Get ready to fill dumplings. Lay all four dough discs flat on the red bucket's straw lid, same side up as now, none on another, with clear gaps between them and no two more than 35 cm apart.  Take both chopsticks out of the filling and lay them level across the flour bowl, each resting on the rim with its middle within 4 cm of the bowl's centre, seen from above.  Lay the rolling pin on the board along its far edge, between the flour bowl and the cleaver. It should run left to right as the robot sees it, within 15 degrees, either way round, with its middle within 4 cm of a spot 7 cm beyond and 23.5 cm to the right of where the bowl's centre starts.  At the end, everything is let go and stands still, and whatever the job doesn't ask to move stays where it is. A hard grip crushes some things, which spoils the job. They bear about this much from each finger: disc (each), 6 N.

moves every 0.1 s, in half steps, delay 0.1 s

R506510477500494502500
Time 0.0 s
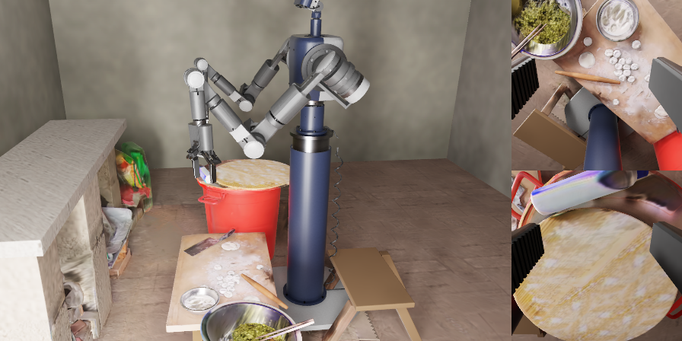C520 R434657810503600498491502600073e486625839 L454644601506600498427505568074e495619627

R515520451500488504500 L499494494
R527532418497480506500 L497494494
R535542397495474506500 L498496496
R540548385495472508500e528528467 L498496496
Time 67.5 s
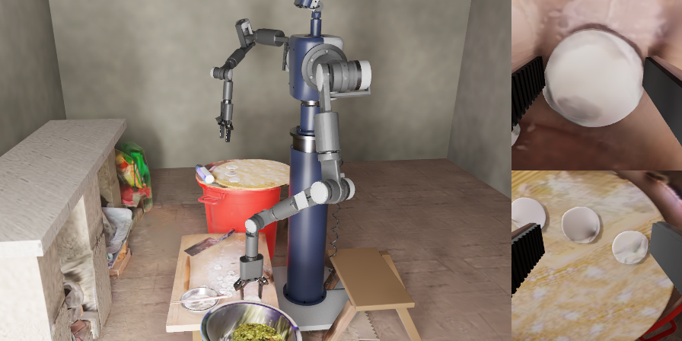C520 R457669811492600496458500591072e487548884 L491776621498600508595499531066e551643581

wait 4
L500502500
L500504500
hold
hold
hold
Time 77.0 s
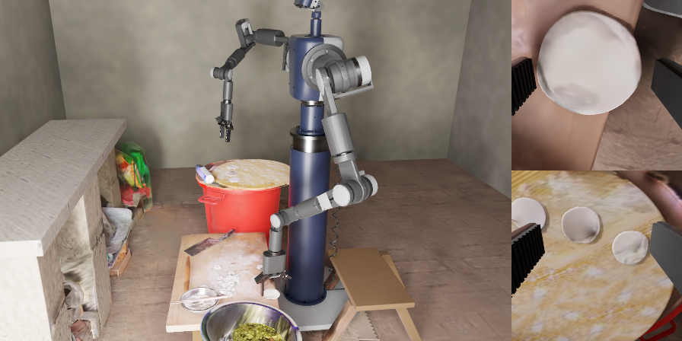C520 R457669811492600496458500591072e487548884 L513776630495600507596503529076e569645582

hold
hold
hold
L491500505500484500500
L483502508500470500500
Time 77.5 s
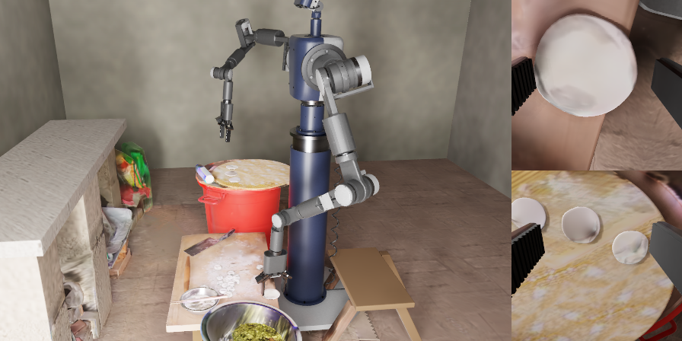C520 R457669811492600496458500591072e487548884 L512775630494600507594503534076e571645583

L491504509500482500500
L500504504
L500502502500500498493
L500500500500500498493
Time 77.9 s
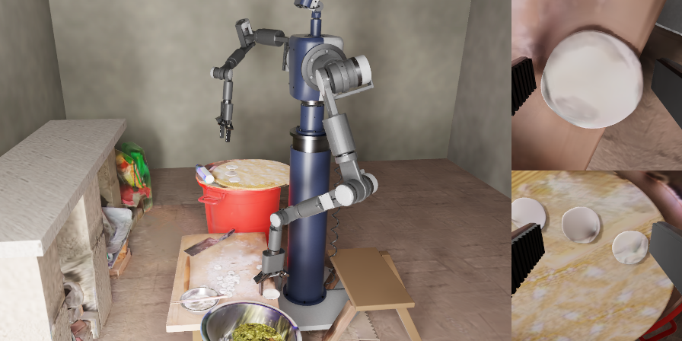C520 R457669811492600496458500591072e487548884 L511776631494600506591503541075e572647586

L498500500500500500495
hold
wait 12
L500502500
L500504500
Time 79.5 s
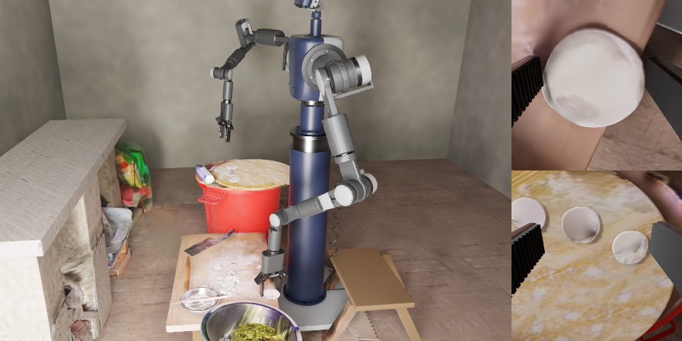C520 R457669811492600496458500591072e487548884 L511776631495600506591502541069e572647586

hold
hold
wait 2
L500496500500500502505
L500492500500500500505
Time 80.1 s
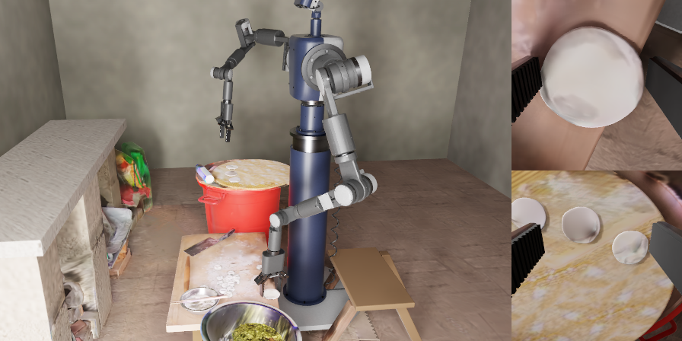C520 R457669811492600496458500591072e487548884 L511776631494600506591502541070e572647587

L500498500
L494504497
L496502498500500502496
hold
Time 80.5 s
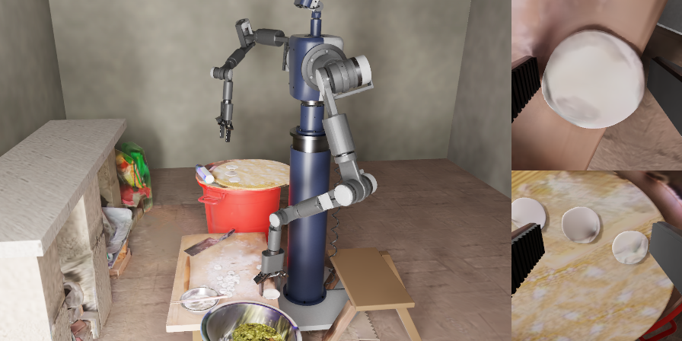C520 R457669811492600496458500591072e487548884 L510776632494600507591502541072e571647587

hold
hold
hold
hold
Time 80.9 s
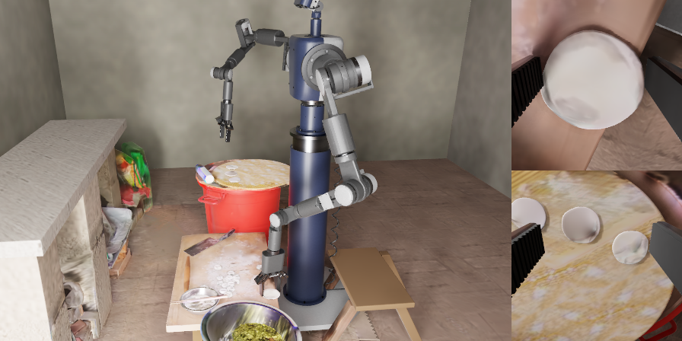C520 R457669811492600496458500591072e487548884 L511776632494600507591502541069e572647587

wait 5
L500500500500500500495
L500500502500500500495
hold
hold
hold
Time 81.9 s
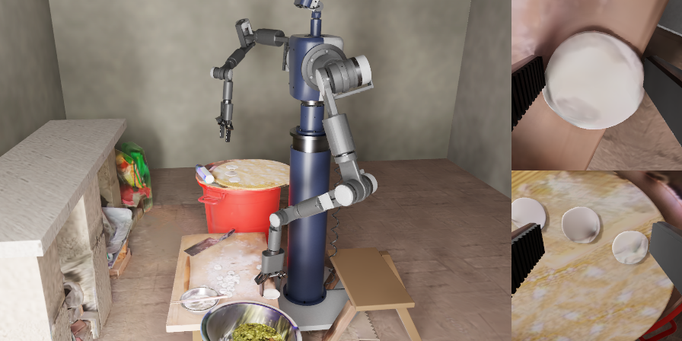C520 R457669811492600496458500591072e487548884 L510776632494600507591503542066e572647586

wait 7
L500498498
hold
L500498500
hold
L500494500
L500492500
L500490500
L500490500
L500494500
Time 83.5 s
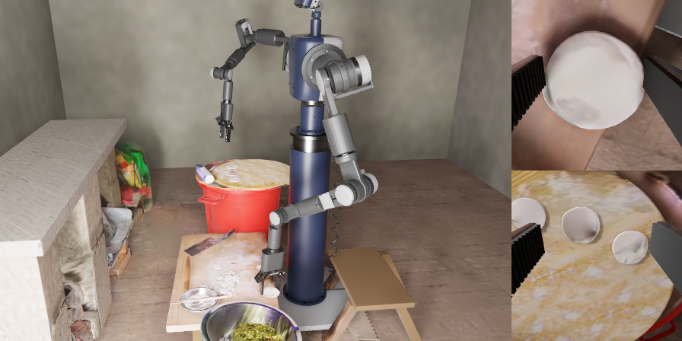C520 R457669811492600496458500591072e487548884 L510774632494600507591503542066e572647586

hold
hold
hold
L500478502
L497456506
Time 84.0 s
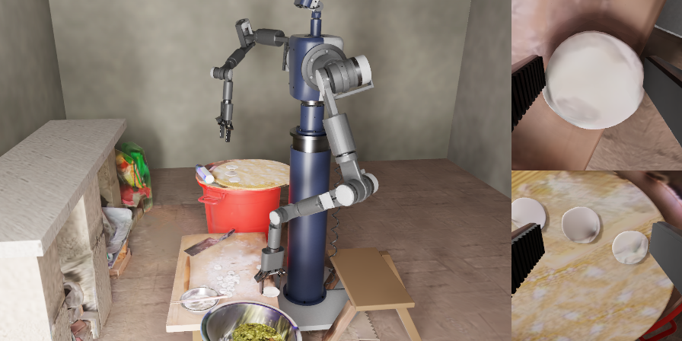C520 R457669811492600496458500591072e487548884 L510772632494600507591503542066e572646585

L489444529508504501500
L483438552514506503500
L475434568518508504500
L472432580520510504500
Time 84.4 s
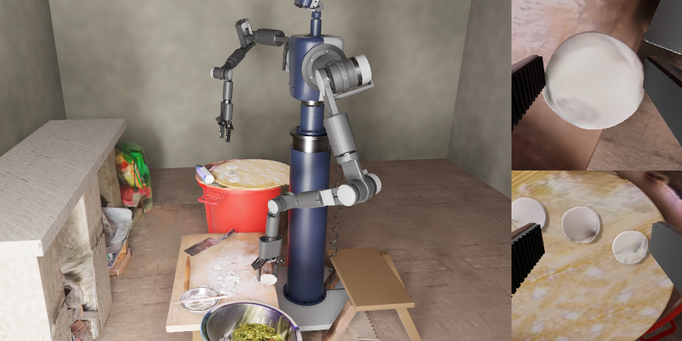C520 R457669811492600496458500591072e487548884 L507759642493599516592500538066e572645582

L472432580519508506500
L477434582520508504500
L483436585516506504500
L483436587514504505500
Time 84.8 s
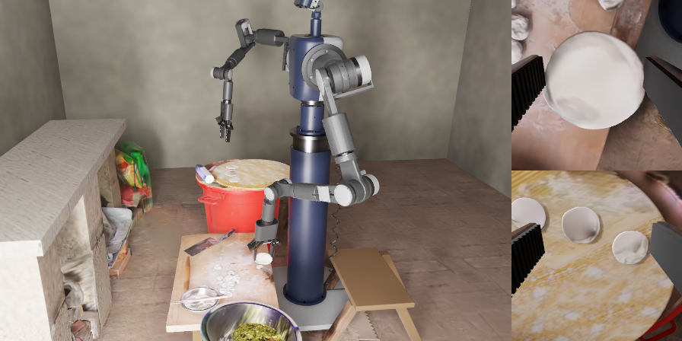C520 R457669811492600496458500591072e487548884 L503746658492595529594498533066e570645583

L486436593516504506500
L488436593516506504500
L490436594516506504500
L487436591516504506500e501518550
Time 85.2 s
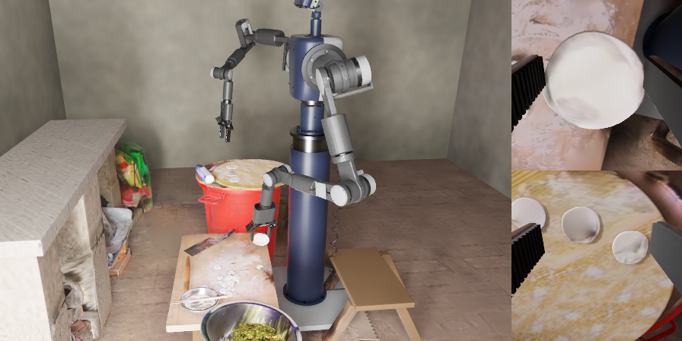C520 R457669811492600496458500591072e487548884 L500732678490591539596498529066e565647586

L491438592516504504500e440498496
L490436595516504504500
L488440581511510507500
L486440581511510507500
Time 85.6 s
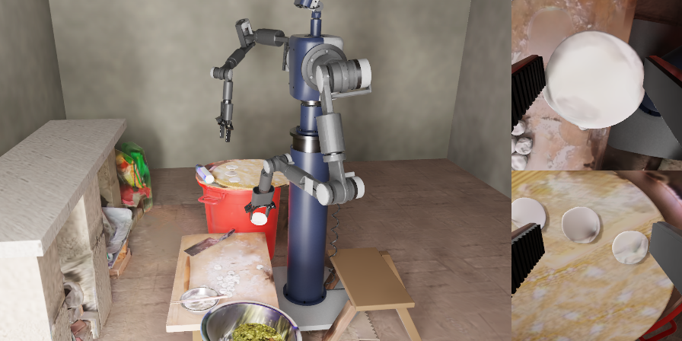C520 R457669811492600496458500591072e487548884 L499719698489586550596497526066e554647588

L485442587514508505500
L490464555510502503500
L498488518
hold
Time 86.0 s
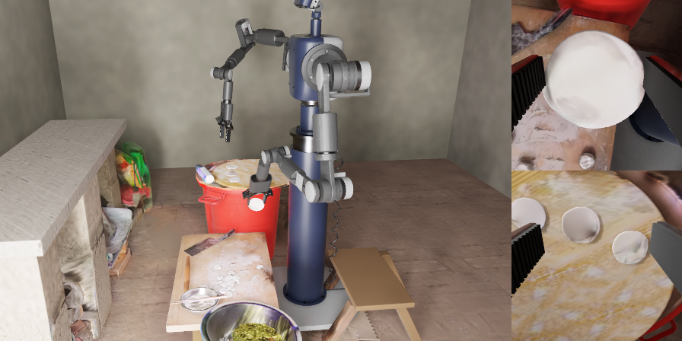C520 R457669811492600496458500591072e487548884 L496711710488582556597498523066e547647592

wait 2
L498494520502502500500
L496488540
L491478567506502503500e526526575
L491472590510502503500e534528596
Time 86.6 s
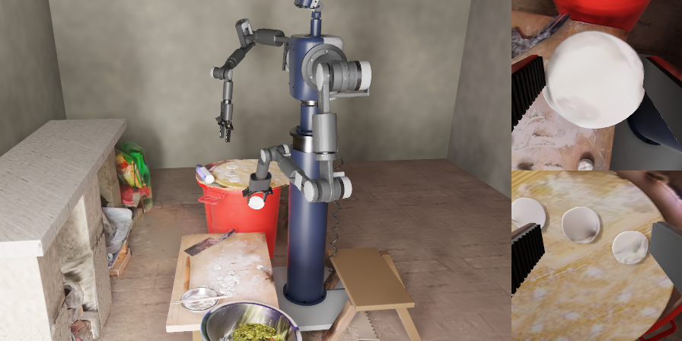C520 R457669811492600496458500591072e487548884 L496709717489581557598499520066e547649599

L495468604512500501500
L493468608512502503500
L493470608512502503500e521510607
L495472608510504503500e534506616
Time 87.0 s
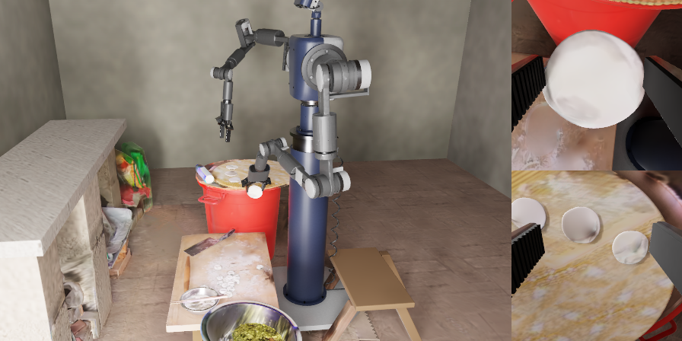C520 R457669811492600496458500591072e487548884 L494703738488576563598500519066e550652618

L504472615508500499500
L504476615
L507486605e513484608
L509490604e519480605
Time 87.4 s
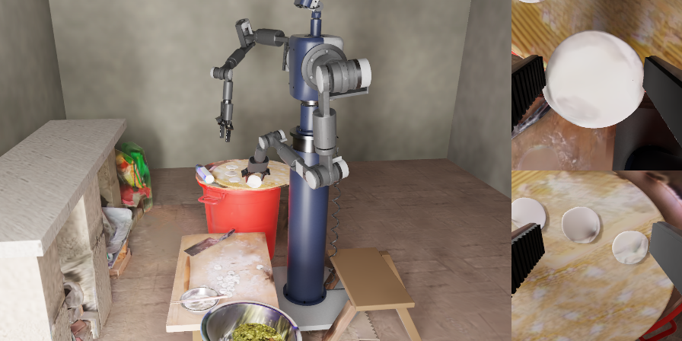C520 R457669811492600496458500591072e487548884 L495700760488575565598500518066e553651639

L511508584
L506524561
L503530530
L501528512
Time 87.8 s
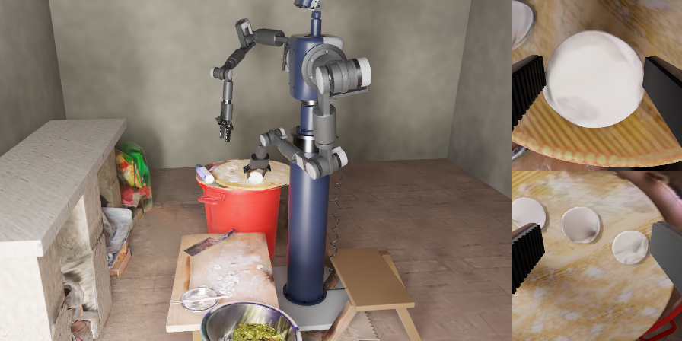C520 R457669811492600496458500591072e487548884 L496704773488574566598499518066e555648651

L500528504e509498511
L500528500e511498509
L502516500
L502504500
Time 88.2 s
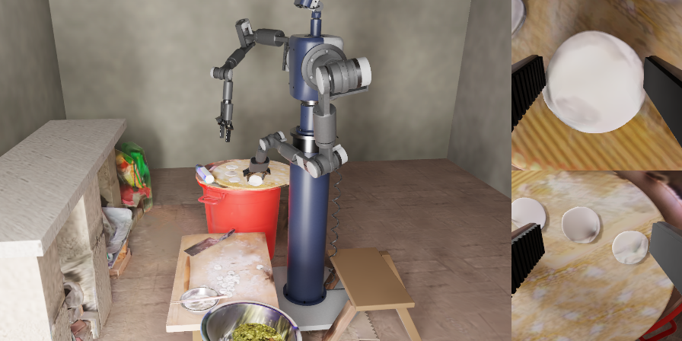C520 R457669811492600496458500591072e487548884 L496708775488574567598499519066e556647653

hold
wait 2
L500500500500500500509
L500500500500500500509
L501482492500500500508
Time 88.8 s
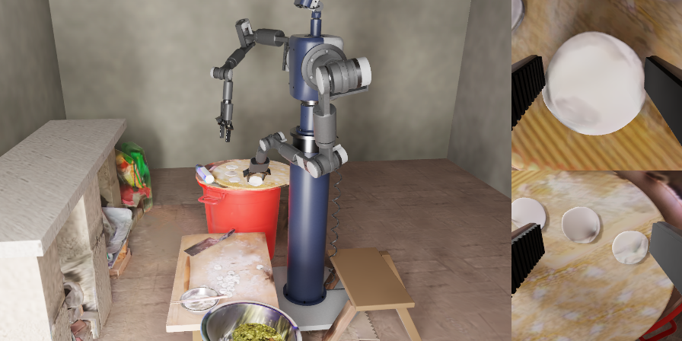C520 R457669811492600496458500591072e487548884 L496708775488574566598499519071e556648652

L502466484
L497448468
L493438451
L488440438
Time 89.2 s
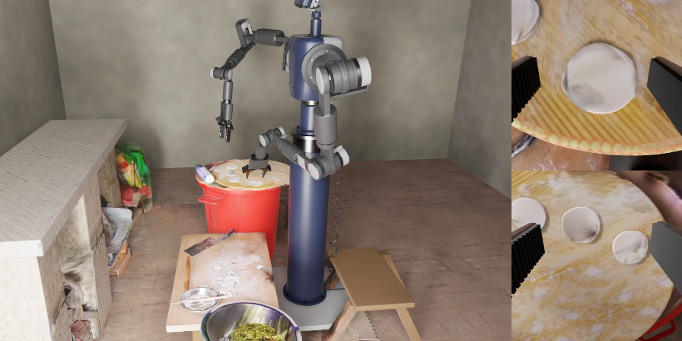C520 R457669811492600496458500591072e487548884 L495699767488575566598499519072e557649649

L483444428
L484458438
L487468452
L493484475
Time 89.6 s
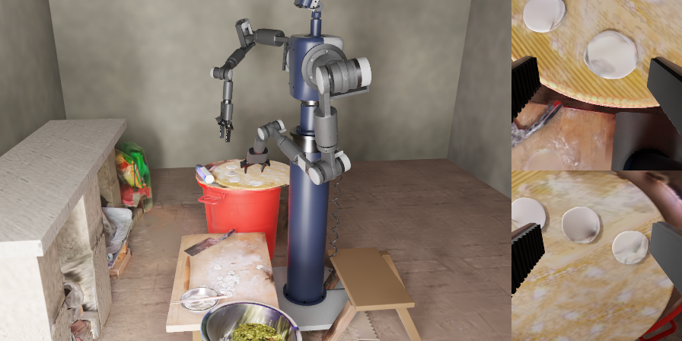C520 R457669811492600496458500591072e487548884 L493689755488574566598499519072e556650642

L497496494
hold
hold
hold
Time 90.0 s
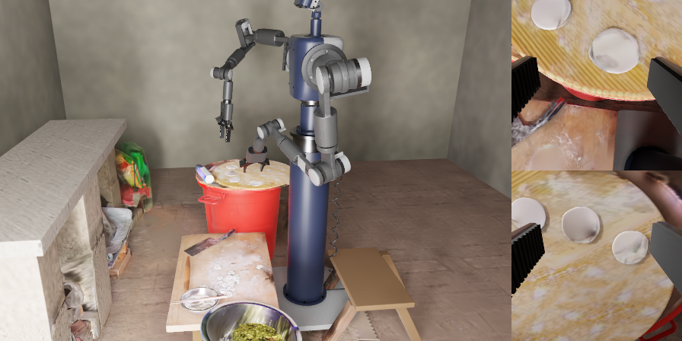C520 R457669811492600496458500591072e487548884 L493689754488574566598499519072e556651641

hold
hold
hold
hold
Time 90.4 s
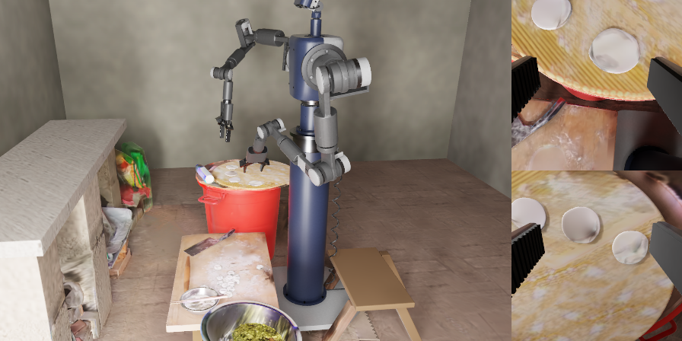C520 R457669811492600496458500591072e487548884 L493689754488574566598499519072e556651641

hold
hold
hold
hold
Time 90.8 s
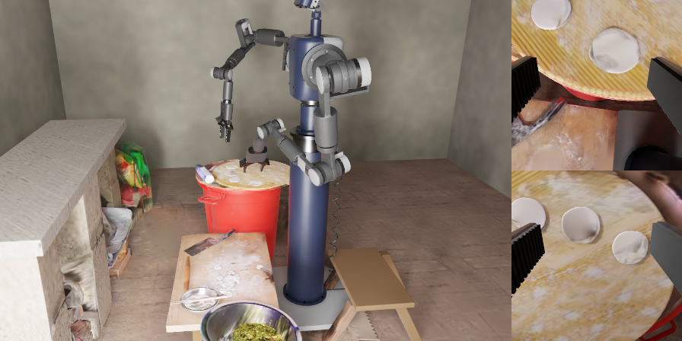C520 R457669811492600496458500591072e487548884 L493689754488574566598499519072e556651641

hold
hold
hold
hold
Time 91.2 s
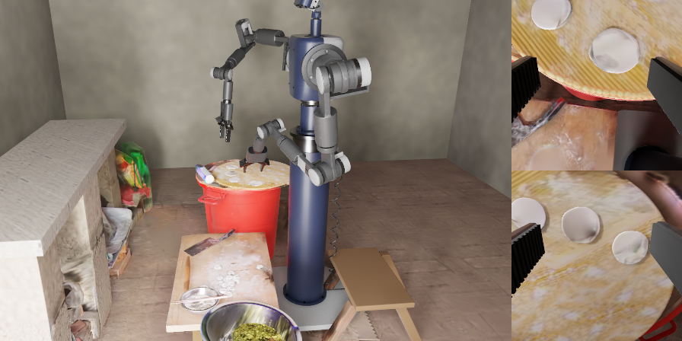C520 R457669811492600496458500591072e487548884 L493689754488574566598499519072e556651641

done
